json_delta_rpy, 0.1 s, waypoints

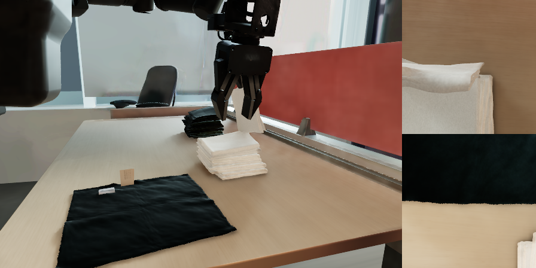R 360 -193 227, -3 22 -98, 100 9 -2, 46. L 542 167 264, 12 -14 -98, -99 -2 -12, 9. Camera 163 -649 296, 27 94 -22, 96 -28 0

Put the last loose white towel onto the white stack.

{"right": {"position": {"x": 0.2, "y": -0.1, "z": 0.1}, "rotation": {"roll": 0.0, "pitch": 0.0, "yaw": 0.1}}, "left": {"position": {"x": -21.4, "y": -19.8, "z": -20.0}, "rotation": {"roll": 0.0, "pitch": 0.1, "yaw": -0.6}, "grip": 0.00}}
